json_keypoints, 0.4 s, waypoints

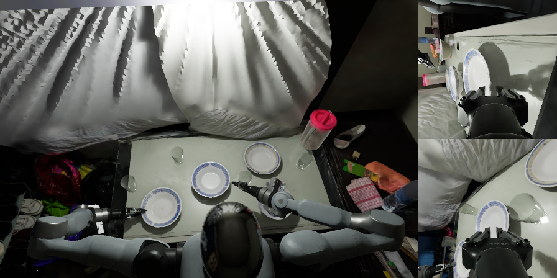R 388 -85 147, 56 60 -57, -6 -66 -75, 14. L 295 387 30, 22 -81 -54, -13 53 -84, 28. Camera -107 46 1352, 54 -1 -84, -4 -100 -1
{"right": {"points": [321.0, -157.2, 215.8, 389.4, -74.1, 159.9, 387.5, -96.6, 134.5]}, "left": {"points": [267.9, 484.3, 95.3, 291.7, 399.9, 9.9, 298.1, 374.7, 50.0]}}

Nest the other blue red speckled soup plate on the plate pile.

{"right": {"points": [378.5, -225.8, 269.0, 439.1, -139.1, 209.0, 457.3, -171.4, 194.0]}, "left": {"points": [270.1, 478.4, 91.7, 294.8, 386.0, 18.4, 297.6, 375.6, 35.2]}}
